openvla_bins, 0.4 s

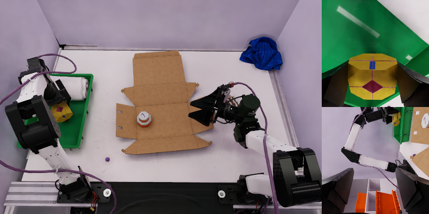R 118 4 843, -91 -34 22, 0 54 84, 72. L -445 1 1016, -18 30 94, 82 -49 31, 72. Camera 943, 0 -52 -85

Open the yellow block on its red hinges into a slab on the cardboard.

128 128 128 128 128 128 198 128 128 128 127 128 130 85
